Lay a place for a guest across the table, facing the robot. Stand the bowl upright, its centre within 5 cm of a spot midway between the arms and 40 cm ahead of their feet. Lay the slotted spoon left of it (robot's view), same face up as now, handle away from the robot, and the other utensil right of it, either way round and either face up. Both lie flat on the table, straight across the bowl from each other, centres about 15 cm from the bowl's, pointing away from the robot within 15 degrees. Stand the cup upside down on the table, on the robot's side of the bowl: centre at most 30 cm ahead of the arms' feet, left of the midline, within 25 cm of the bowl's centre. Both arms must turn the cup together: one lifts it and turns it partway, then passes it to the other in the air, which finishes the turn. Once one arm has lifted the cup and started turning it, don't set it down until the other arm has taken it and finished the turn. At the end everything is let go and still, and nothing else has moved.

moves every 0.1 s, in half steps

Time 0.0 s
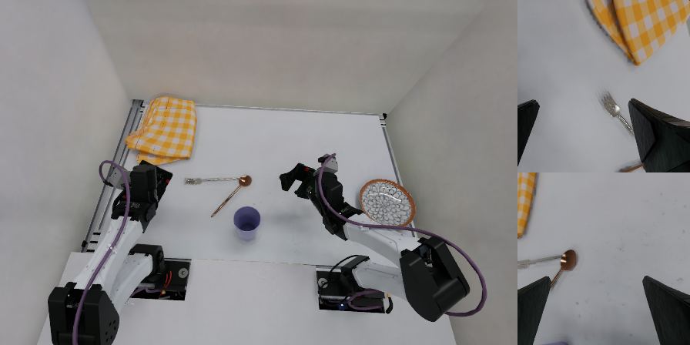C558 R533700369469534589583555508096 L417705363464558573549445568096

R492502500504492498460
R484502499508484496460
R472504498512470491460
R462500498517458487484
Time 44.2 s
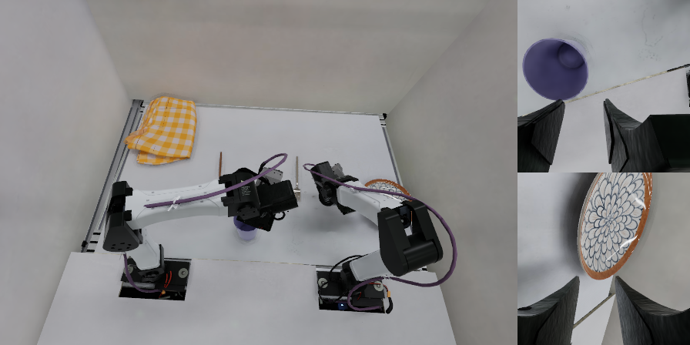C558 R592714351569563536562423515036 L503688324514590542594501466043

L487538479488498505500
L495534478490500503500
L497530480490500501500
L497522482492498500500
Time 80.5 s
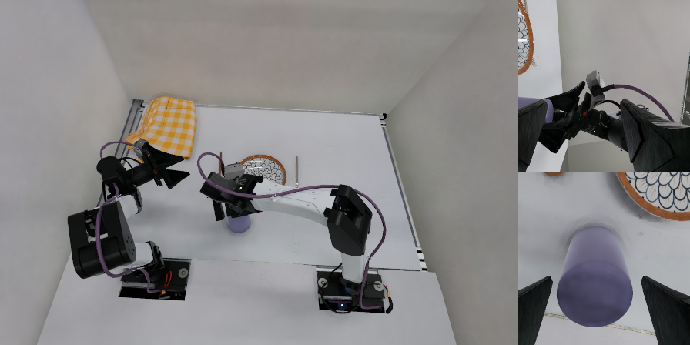C558 R487709342490587548598499522093 L447677364584500555499400502079

hold
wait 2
R502474500
R502450500
R500420500
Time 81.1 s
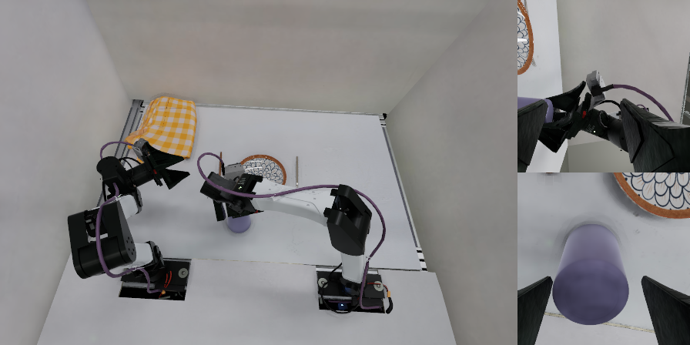C558 R488707342492587548597497522093 L447677364584500555499400502079

R494392502
R510390503
R532400502
R566434504
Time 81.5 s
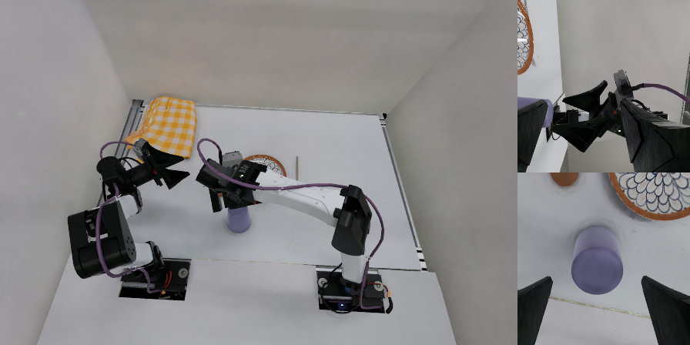C558 R487694343490587549598499521093 L447677364584500555499400502079

R587446509500498496500
R599452514
R603456512504494504500
R595462511504492506500
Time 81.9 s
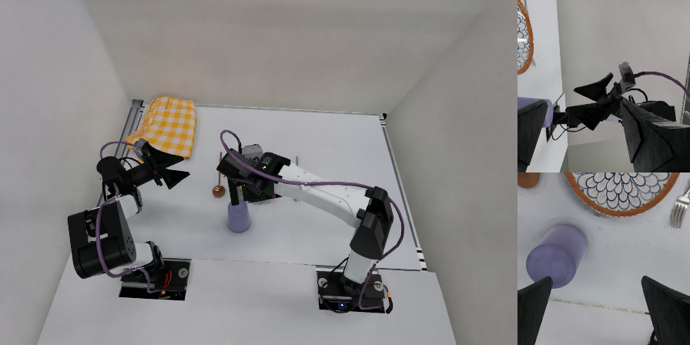C558 R503690346495587550598496518093 L447677364584500555499400502079

R587470511504490506500
R554476507502490508500
R550480507502488508500
R553482509502488508500
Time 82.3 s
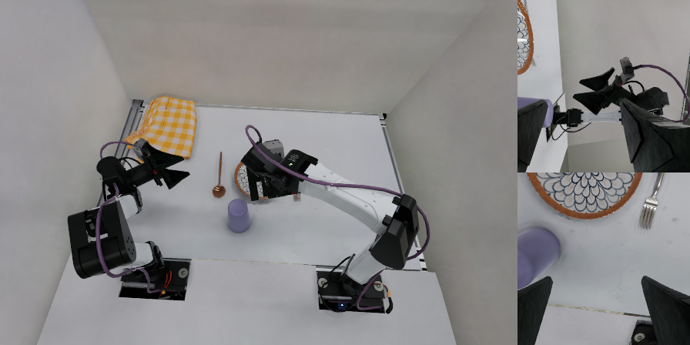C558 R514688349496586552599495516093 L447677364584500555499400502079

R569486510502488508500
R553480509503488510500
R553482509503488510500
R551488509503484510500
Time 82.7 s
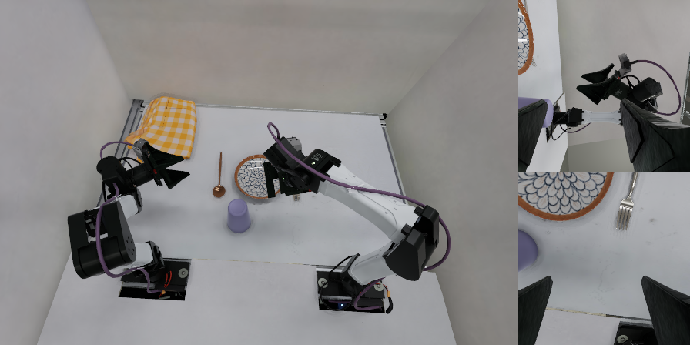C558 R527687351496585552599495516093 L447677364584500555499400502079

R565498510502484508500
R549494509503486510500
R545492511505486510500
R543496512507484512500
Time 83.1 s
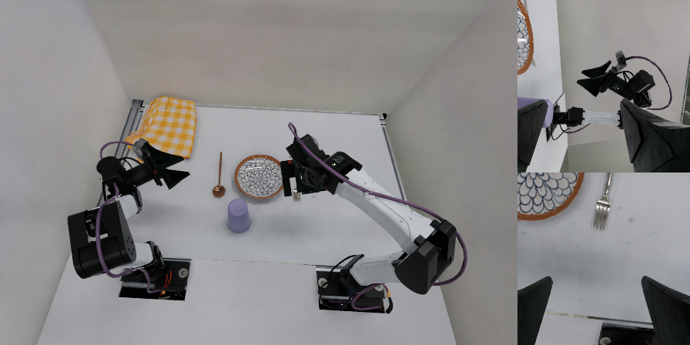C558 R538688353496585552599495515093 L447677364584500555499400502079

R559506515505484510500
R545500513505486510500
R535492516509482510500
R525492515509480510500
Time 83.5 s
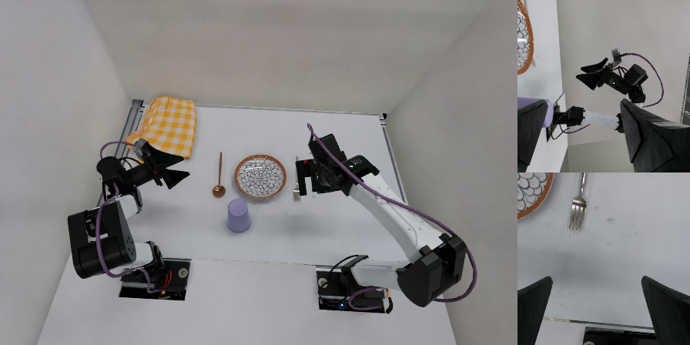C558 R550691355497585552599495514093 L447677364584500555499400502079

R529498512507482510500
R531494514507484510500
R515490513509484510500
R505490510509482510500
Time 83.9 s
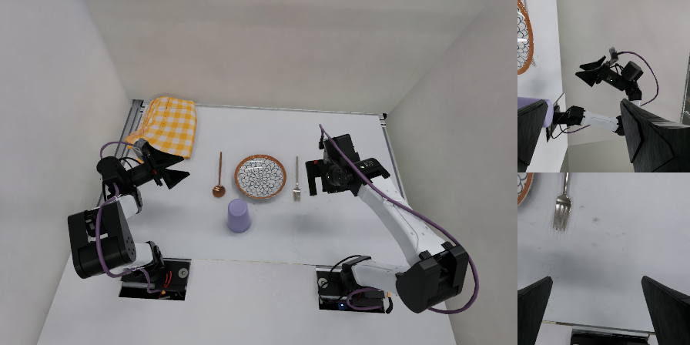C558 R557693356495585552599496515093 L447677364584500555499400502079

R498490508509484510500
R499490510509484510500
R501488510509486510500
R499488510508486508500
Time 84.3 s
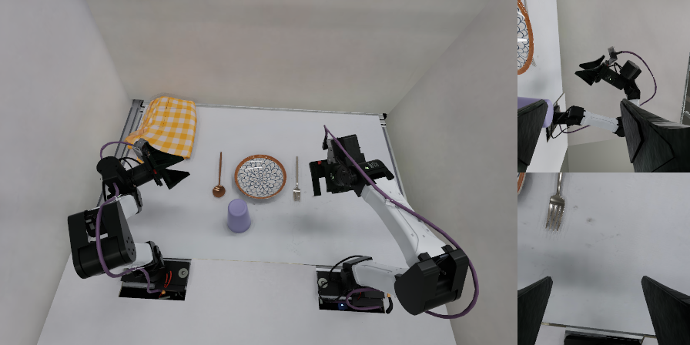C558 R560693356495585552599496516093 L447677364584500555499400502079

R499488510508486508500
R497488510508486508500
R492488508509488510500
R486486507509488510500
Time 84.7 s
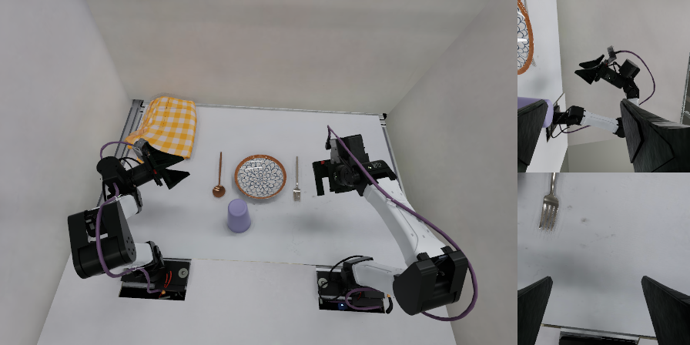C558 R563694357494585552598496517093 L447677364584500555499400502079

R482486507509488510500
R482484507509488510500
R482484507508490508500
R482484507508490508500
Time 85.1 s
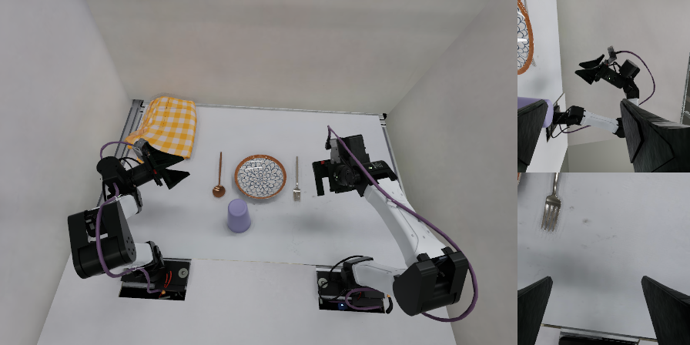C558 R562694357493584553598497518093 L447677364584500555499400502079

R484486505506490508500
R488490505504492506500
R492496502502496504500
hold
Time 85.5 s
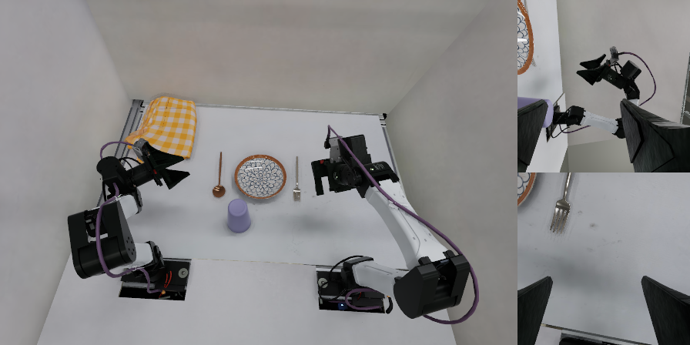C558 R560692357488583555597500522093 L447677364584500555499400502079

hold
hold
hold
hold
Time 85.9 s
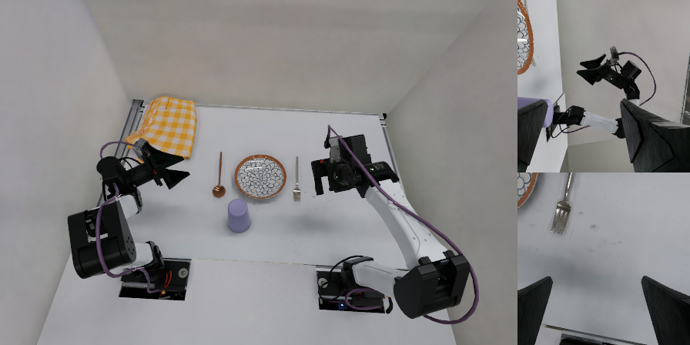C558 R560692358488583555597500522093 L447677364584500555499400502079

hold
hold
hold
hold
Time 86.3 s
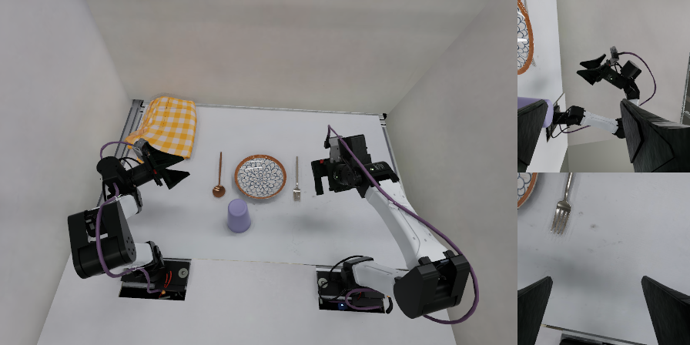C558 R560692358488583555597500522093 L447677364584500555499400502079

hold
hold
hold
hold
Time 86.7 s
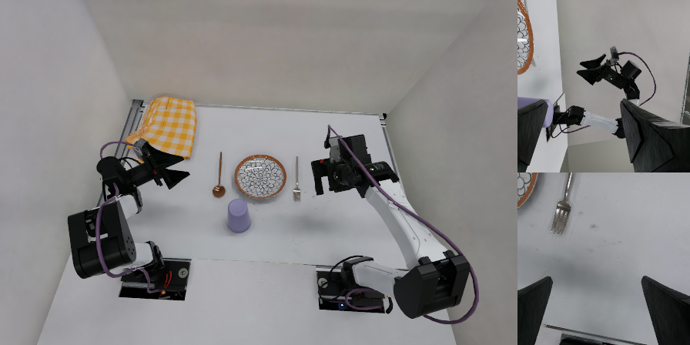C558 R560692358488583555597500522093 L447677364584500555499400502079

done
